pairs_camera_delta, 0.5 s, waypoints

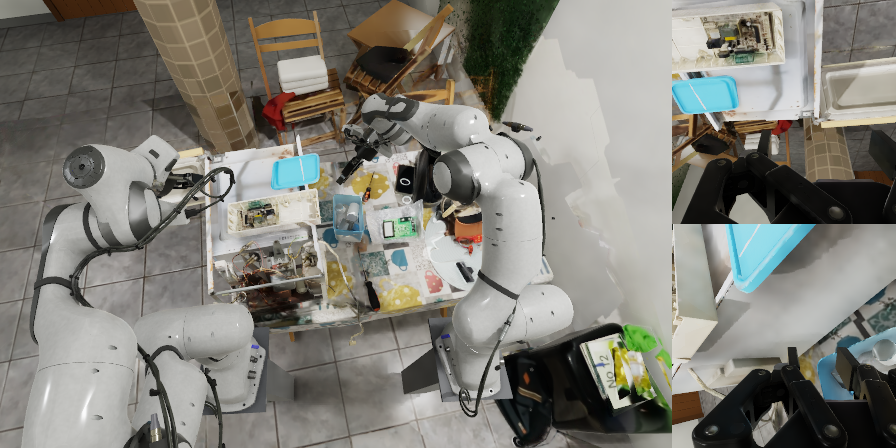R 20 -157 1271, -61 70 38, 28 -26 92, 41. L -388 -97 895, 1 -3 100, -100 8 1, 88. Camera 1330, -2 -47 -88

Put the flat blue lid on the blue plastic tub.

R: position x=-30 y=-69 z=-25 rotation rx=-34.9 ry=-3.5 rz=+19.1 grip=-1 | L: grip=+1
